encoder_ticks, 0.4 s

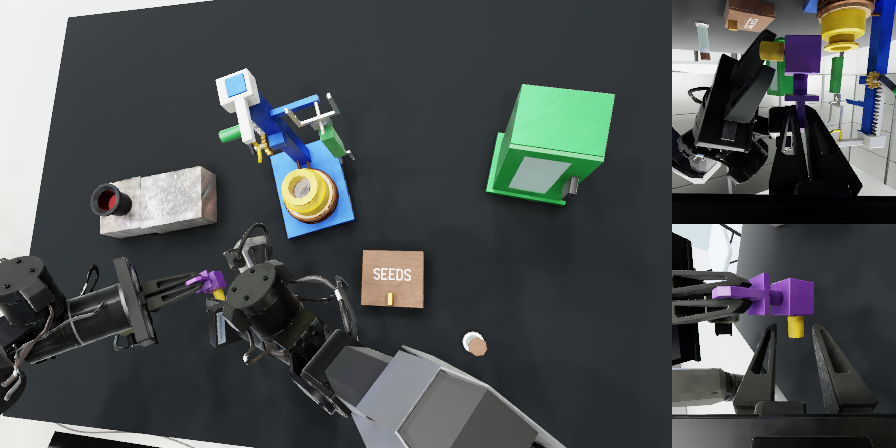R joints 57 110 -69 -20 4 36, 296 110 128, 23 83 -51, 29 -56 -78, 28. L joints -23 74 -38 -21 -32 -147, 317 129 174, 40 -79 -46, 90 44 2, 5. Camera 302 -190 703, 17 24 -96, 5 -97 -23
2702,3297,1261,1819,2093,2456,28,1788,2894,1613,1811,1686,381,5

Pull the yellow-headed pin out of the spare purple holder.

2702,3297,1266,1810,2090,2461,0,1789,2894,1614,1811,1686,381,0
